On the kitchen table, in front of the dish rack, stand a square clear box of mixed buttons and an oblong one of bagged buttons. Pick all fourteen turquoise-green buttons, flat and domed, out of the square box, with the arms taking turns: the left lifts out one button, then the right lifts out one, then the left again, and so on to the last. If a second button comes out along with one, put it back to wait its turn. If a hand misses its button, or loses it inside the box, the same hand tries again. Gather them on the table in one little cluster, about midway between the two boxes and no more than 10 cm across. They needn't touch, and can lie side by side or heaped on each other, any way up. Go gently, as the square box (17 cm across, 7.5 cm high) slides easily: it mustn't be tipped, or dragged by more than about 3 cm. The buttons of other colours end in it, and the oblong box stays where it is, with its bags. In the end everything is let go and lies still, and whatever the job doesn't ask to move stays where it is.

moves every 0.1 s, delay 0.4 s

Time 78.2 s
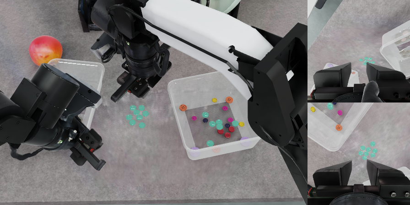C557 R490659356500600510436507423029 L468655328533589531432500573029

R529490491506505506500
R530496488505505506500
R530498488505504506500
R530497489506505507500
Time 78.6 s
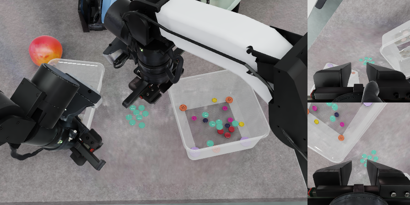C557 R497658352499599511434508425029 L468655328533589531432500573029

R530497488506505507500
R529496488506505507500
R529496488505505507500 L507499502500502500493
R530497488505505507500 L515500504500503501493
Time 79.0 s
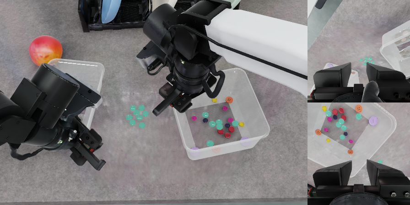C557 R508657348495599516429508430029 L468655328533589531432500573029

R529497488505504507500 L520499506500504501500
R529497487505503506500 L527498510500505501500
R530497487506503506500 L533498512500507502500
R530497487505503506500 L536498512500508503500
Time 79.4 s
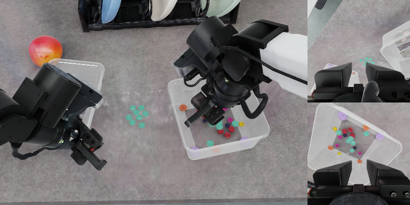C557 R523656342489596524423507437029 L469655328533590530432500574025

R529497487505503506500 L536499511499510503500
R529497487505502506500 L536500511499511504500
R529497487505502505500 L535501509499511505500
R524498488503501504500 L535501509498512505500
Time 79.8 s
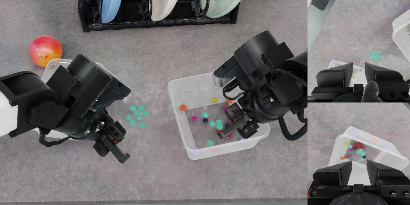C557 R537656336485594531418506443029 L480655331533591526438500579023

R520498488502500504500 L535501509498513505500
R517498489502499503500 L534502508497513505500
R513498491502499503500 L534502507497513505500
R510499493502498502500 L535503507497514505500
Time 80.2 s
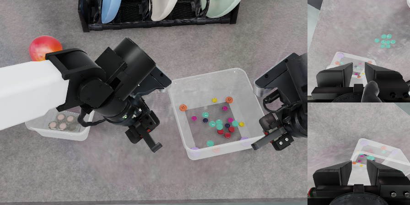C557 R549655332482591538414504449029 L494655336532592521449498586023

R508498494502498502500 L534503507497514505500
R506498495502498502500 L533505506497513506500
R504498496502498502500 L534506506496513506500
R504498496502498502500 L533507505496512506500
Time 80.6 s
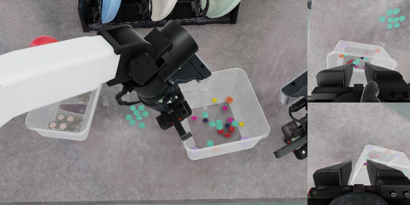C557 R556655328480590540412502452029 L506655340529594516461497592023

R504498497 L531514505496512505500
R503498496 L529520504497511505500
R503498497 L527523504497511505500
R500498498 L520526502498509504500
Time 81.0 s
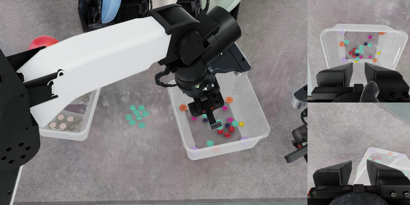C557 R560655326480589542412502452029 L523656345526596509477497597023

R498498499 L513527500498508502500
R497498499 L509523499498506501500
R497498499 L507520499499504500500
R497498500 L505518499
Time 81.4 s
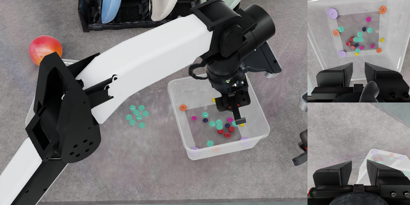C557 R562655325479588542412502452029 L535661348523597505490497599023

R497498500 L504518499
R498498500 L503515499
R499499500 L501515498497501502500
L501514497497501503500
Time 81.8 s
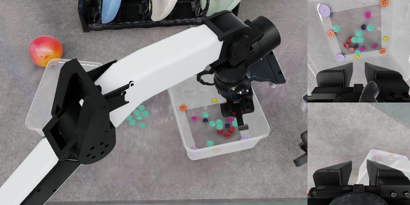C557 R563655325479589542412502452029 L537668348522598503495498600023

L499514497497501503500
L499514496497501503500
L500513497497501502500
L499510497498501502500
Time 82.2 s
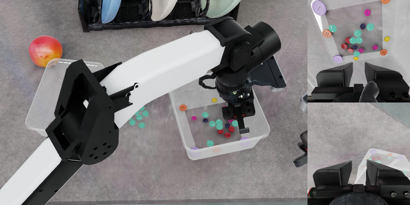C557 R562655325478588542413501451029 L539672349522597503495498600023

L499507497
L499506497
L499505497
L499506497
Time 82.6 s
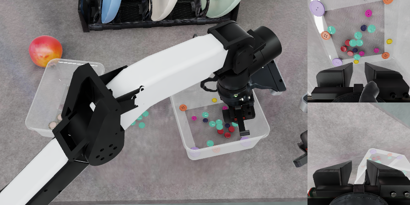C557 R562655325477588542413501451029 L539675349520598502496499600023

L499506497
L499505498
L499503498
L500501499
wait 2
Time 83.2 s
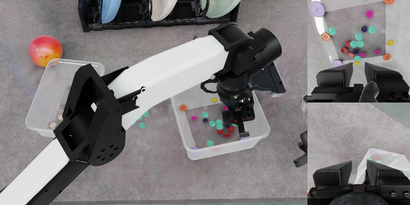C557 R562655325477588542413501451029 L539676348519598501496499600023

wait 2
L501503500
L501506500
L501508500
L501509500
L501507500
L501505500
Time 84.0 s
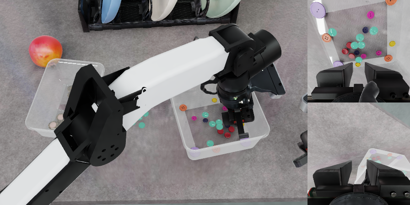C557 R562655325477588542413501451029 L538677348519598500497500600023

L501503500500500500486
L500502500500500500486
L500502500500500500493
L500501500500500500495
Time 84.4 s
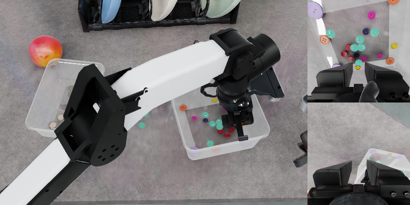C557 R562655325477588542413501451029 L539679348519598500497500600023

L500501500500500500495
L500501500500500500495
L500489500
L500477500
